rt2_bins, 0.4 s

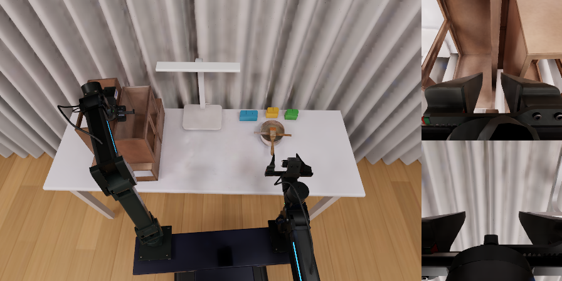R 247 -266 249, 100 -8 -4, 8 100 0, 84. L 432 383 314, 50 -2 -86, 2 100 -1, 25. Camera -198 31 1121, 52 -1 -85, -5 -100 -2

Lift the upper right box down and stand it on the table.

0 128 128 128 128 128 128 0 135 127 115 129 128 128 212
